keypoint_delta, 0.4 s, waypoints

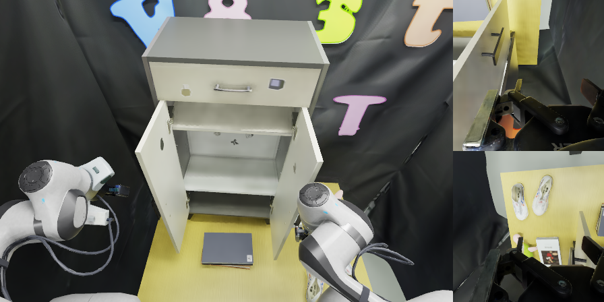R 319 805 354, 33 94 8, -94 32 10, 88. L -388 701 480, 3 88 48, -100 0 5, 87. Camera 1354, 0 72 70, 100 0 0

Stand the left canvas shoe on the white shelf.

R633624550470526495453493493
